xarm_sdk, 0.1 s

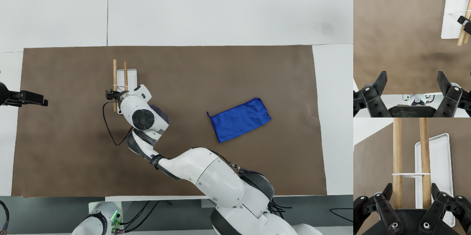R 646 266 104, 46 49 -74, 2 -84 -54, 77. L 553 479 322, -4 -5 -100, 0 -100 5, 89. Camera 448 -3 870, 9 0 -100, -2 -100 -1
right.set_servo_cartesian([646.1, 265.7, 103.9, -144.0, -23.1, -14.7])
right.set_gripper_position(742)
left.set_servo_cartesian([553.3, 478.7, 322.0, 177.3, 2.3, 0.1])
left.set_gripper_position(850)

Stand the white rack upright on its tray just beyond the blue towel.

right.set_servo_cartesian([646.6, 265.7, 109.4, -143.7, -23.2, -14.9])
right.set_gripper_position(700)
